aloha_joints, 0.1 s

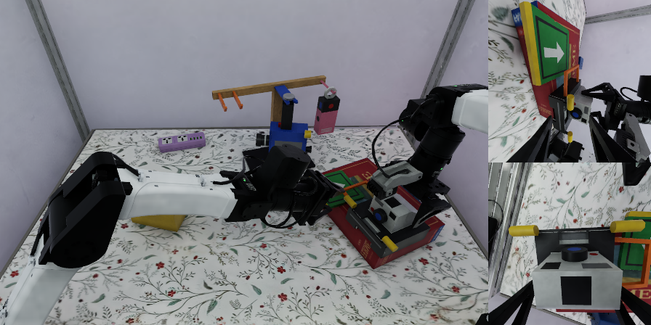R joints 8 100 84 -81 -15 -106, 278 -317 136, -15 23 -96, 92 40 -5, 93. L joints -62 131 101 3 4 -89, 297 -181 143, 36 -82 -44, 19 -40 90, 51. Camera -166 0 647, 76 2 -65, 1 -100 -1
[-1.076, 2.278, 1.767, 0.055, 0.073, -1.552, 0.55, 0.140, 1.743, 1.468, -1.420, -0.256, -1.855, 0.99]

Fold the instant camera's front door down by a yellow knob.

[-1.076, 2.278, 1.767, 0.055, 0.073, -1.552, 0.55, 0.161, 1.717, 1.438, -1.371, -0.257, -1.824, 1.00]
